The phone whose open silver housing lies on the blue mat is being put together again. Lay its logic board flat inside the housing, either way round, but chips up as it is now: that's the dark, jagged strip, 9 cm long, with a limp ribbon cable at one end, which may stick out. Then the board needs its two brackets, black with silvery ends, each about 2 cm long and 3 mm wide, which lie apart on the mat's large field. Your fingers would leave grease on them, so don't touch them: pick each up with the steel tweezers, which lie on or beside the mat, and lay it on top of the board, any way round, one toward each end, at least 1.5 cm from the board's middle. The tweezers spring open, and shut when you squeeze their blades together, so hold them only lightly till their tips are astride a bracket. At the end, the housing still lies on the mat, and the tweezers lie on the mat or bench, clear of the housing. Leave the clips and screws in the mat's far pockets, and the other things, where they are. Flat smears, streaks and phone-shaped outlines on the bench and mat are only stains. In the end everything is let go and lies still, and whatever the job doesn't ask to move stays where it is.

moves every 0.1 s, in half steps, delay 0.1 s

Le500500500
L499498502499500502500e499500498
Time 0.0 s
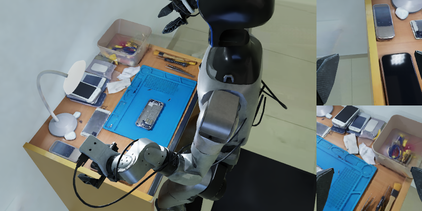C553 R501666455421559484485507599083e564661444 L453690341430561537547500588082e521681332

L495496505499502504500e499500498
L492494510498504507500e499498496
L489490511496506509500e498498494
L486488516495506512500e497498490
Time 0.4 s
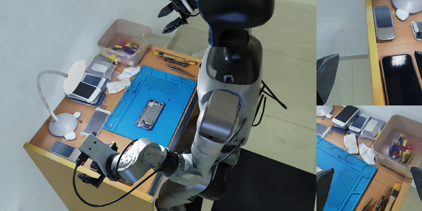C553 R501666455421559484485507599083e564661444 L453690341429560537548502588082e521681332

L485484521495508514500e497498490
L484482527495508514500e499498488
L483480529496508516500e499496488
L484480533496508518500e499496488
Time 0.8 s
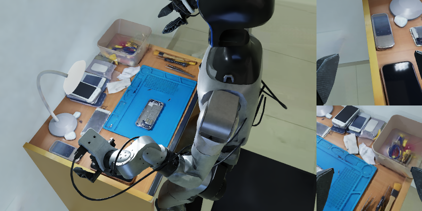C553 R501666455421559484485507599083e564661444 L450688344426556538550508586082e521681330

L487480539499510519500e501498487
L489476542501510518500e500496485
L489474544503510518500e498496486
L491476546505508517500e498494486
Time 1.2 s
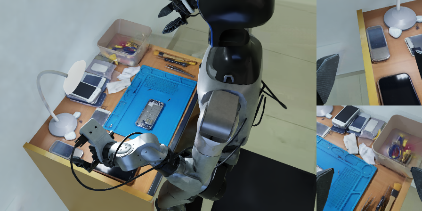C553 R501666455421559484485507599083e564661444 L448685351423550541554514583082e521680328

L496476549507506517500e500496484
L503478549508506514500e502494483
L508480552511506511500e500494484
L511482549513504509500e500494484
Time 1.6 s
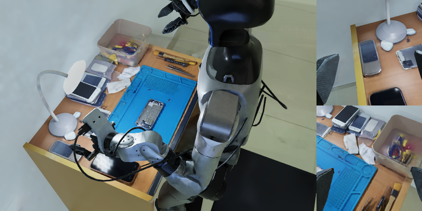C553 R501666455421559484485507599083e564661444 L447683359421542545555517582082e521679325

L515486548514502507500e502494483
L520490542515498502500e502494483
L525496539516496498500e502492483
L528500534515496494500e502492483
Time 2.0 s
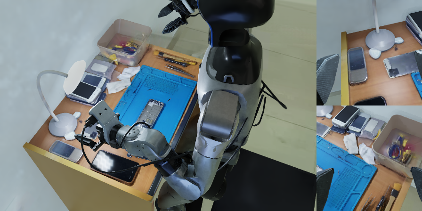C553 R501666455421559484485507599083e564661444 L450682366420538547555513583082e521678322

L530506527514494490500e502492483
L533512522513492486500e502492483
L538518517512490482500e502492483
L540524512510490477500e502492485
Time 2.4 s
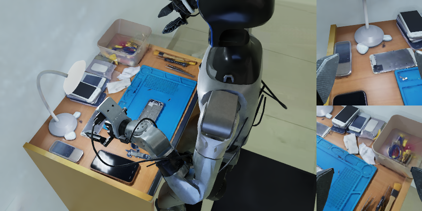C553 R501666455421559484485507599083e564661444 L456685371421540546552504586082e521677319

L543528505505488474500e502492485
L548534500503486472500e502492485
L550538495501486471500e504492484
L553538490498486469500e502492485
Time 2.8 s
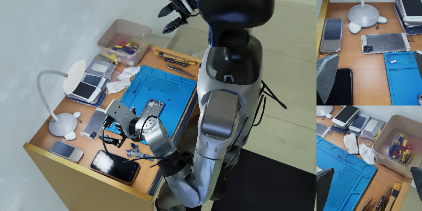C553 R501666455421559484485507599083e564661444 L463691371425552541545495589082e522675316

L552538486496488468500e501492487
L553538482491488467500e501492487
L554538477489488468500e501492489
L555534475488488470500e501492489
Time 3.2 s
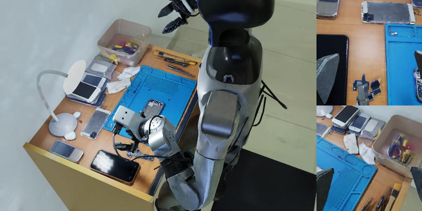C553 R501666455421559484485507599083e564661444 L473698368434568532537492593082e522674314

L553530473486490473500e501492489
L549526474486492473500e502494491
L545524476487492474500e500494494
L541520477488494478500e502496493
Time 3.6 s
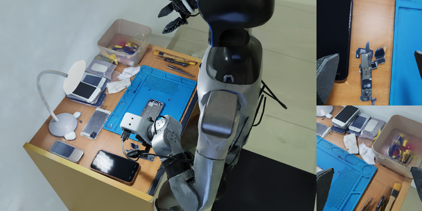C553 R501666455421559484485507599083e564661444 L482704363445580522530495595082e522673312

L535516476487494483500e502496493
L528510480490496486500e501496496
L521506486493498489500e499496496
L512502491496498493500e499498498
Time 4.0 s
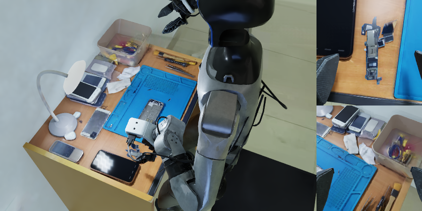C553 R501666455421559484485507599083e564661444 L488707360453587514528500596082e522672311

L507500496e500500500
hold
hold
hold
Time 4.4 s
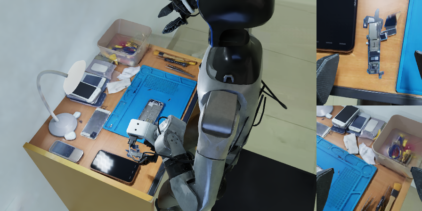C553 R501666455421559484485507599083e564661444 L489707359455588512528501596082e522672311

hold
hold
hold
hold
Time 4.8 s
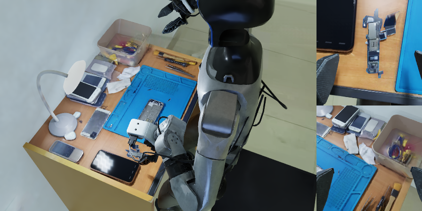C553 R501666455421559484485507599083e564661444 L490707359455588512528501596082e522672311

hold
hold
hold
L496506499500504500460
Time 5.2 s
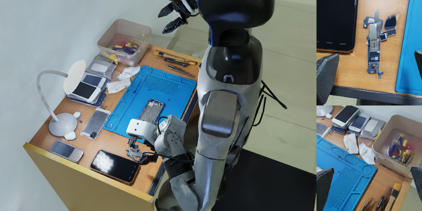C553 R501666455421559484485507599083e564661444 L489707359455588512527500596082e522672311

L494510500500508500460
L493516498500506500464
L492518494498502501483
L494522493496500501494
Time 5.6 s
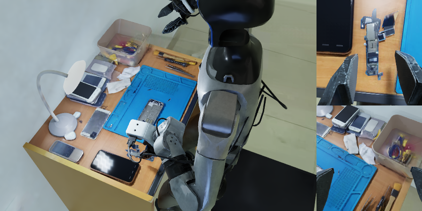C553 R501666455421559484485507599083e564661444 L489709359456589515530499595036e522671310

L495524495
L497524497
L499526498
L501522498
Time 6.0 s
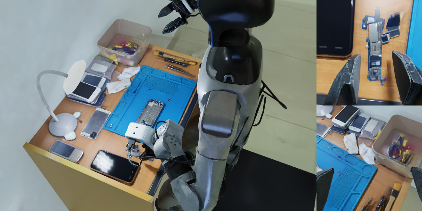C553 R501666455421559484485507599083e564661444 L488712359456589514529500596033e523672311

L501518498
L499510498
L499506498
L499504498
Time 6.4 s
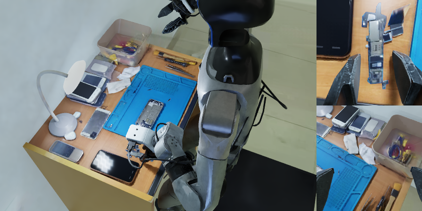C553 R501666455421559484485507599083e564661444 L488714359456589514530500596033e524672311

hold
hold
hold
hold
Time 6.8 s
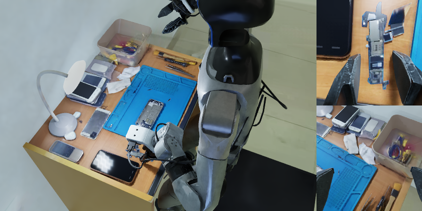C553 R501666455421559484485507599083e564661444 L489715359456589514530500595033e524672311

hold
hold
L500498500501500502468
L500496500501500502468
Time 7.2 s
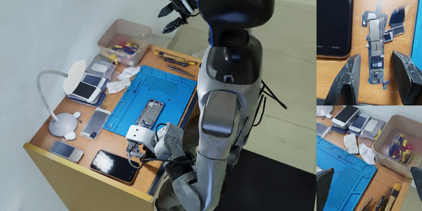C553 R501666455421559484485507599083e564661444 L489715359456589513530501595028e524672311

L500496500500500500478
L501498502500500500478
L502498501502500499478
hold
hold
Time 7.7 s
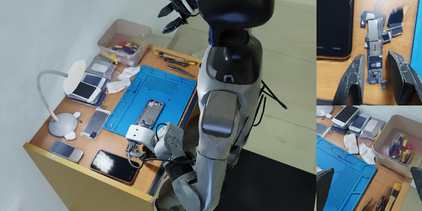C553 R501666455421559484485507599083e564661444 L488714358455588513530501595023e524672311

hold
hold
hold
L501488510500512500490
L501474518500526500490
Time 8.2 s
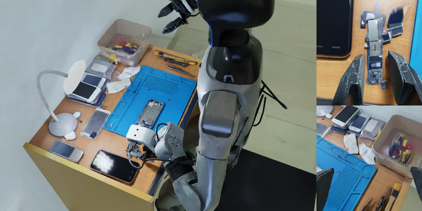C553 R501666455421559484485507599083e564661444 L489714359455588514530500595023e524672311

L505472536500548500490
L510478547499560498490
L517488556499568496490
L518494553497570495490
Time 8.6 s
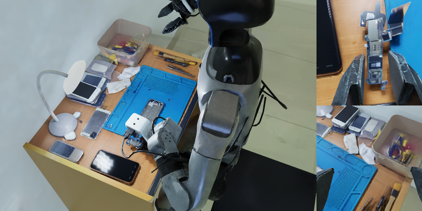C553 R501666455421559484485507599083e564661444 L488709366459587527555500583023e516669311

L517502547495570495490
L514504546495570497490
L512506544496570499490
L510506547496568499490
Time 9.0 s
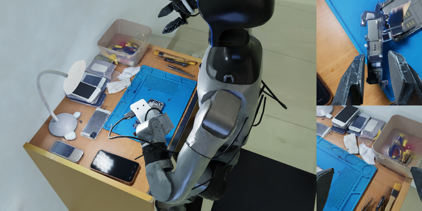C553 R501666455421559484485507599083e564661444 L490707376475587542585499552023e506666316

L506506546494568500490
L506508546496568501490
L504510545496566501490
L502510547498566501490
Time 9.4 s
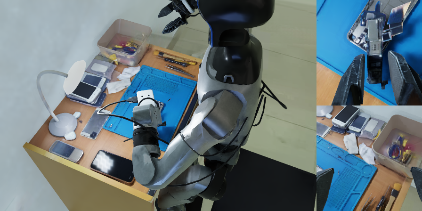C553 R501666455421559484485507599083e564661444 L492707385496588548599499512023e496661323

L498512548499566502490
L500516548499568502490
L498518538499554502490
L491518527499538504490
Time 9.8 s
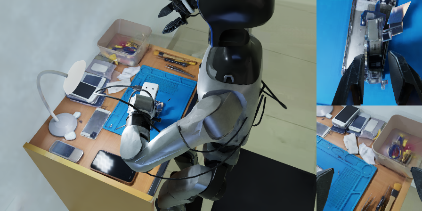C553 R501666455421559484485507599083e564661444 L494709393516588545596497471023e489655330

L487512514499518504490
L484502510502506506490
L483494507502500506490
L484492509502498506490
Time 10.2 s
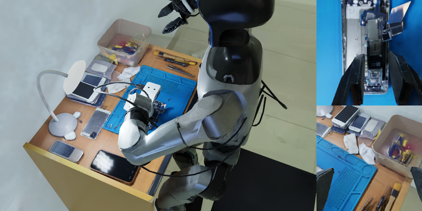C553 R501666455421559484485507599083e564661444 L495712395522588542591496459023e488654334

L484492509502498506490
L483492507502498506490
L488494507
L491494505
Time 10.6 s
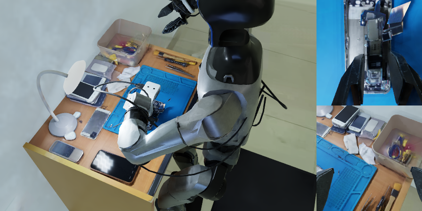C553 R501666455421559484485507599083e564661444 L494711395521588542591497459023e488654334

L493496504
L497496503
hold
hold
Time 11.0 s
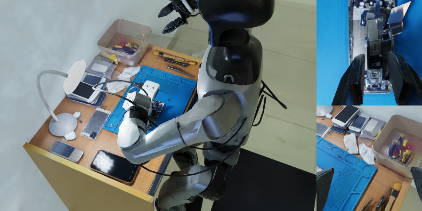C553 R501666455421559484485507599083e564661444 L493711396520588543592498460023e488654335

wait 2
L499504502
L499506504
L498512507501502502490
L498516507
L501518502
